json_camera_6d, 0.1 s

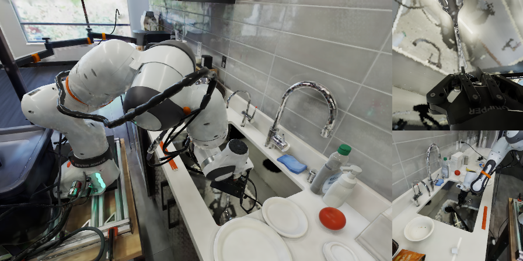R 150 269 934, 1 63 78, -91 -32 27, 33. Camera 787, 5 -82 -57
{"arm": {"position": [0.150, 0.269, 0.934], "rotation": [-0.415, 0.712, -0.567, -0.910, -0.316, 0.269], "gripper": 0.033}}

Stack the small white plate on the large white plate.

{"arm": {"position": [0.148, 0.267, 0.934], "rotation": [-0.409, 0.718, -0.563, -0.912, -0.305, 0.273], "gripper": 0.032}}
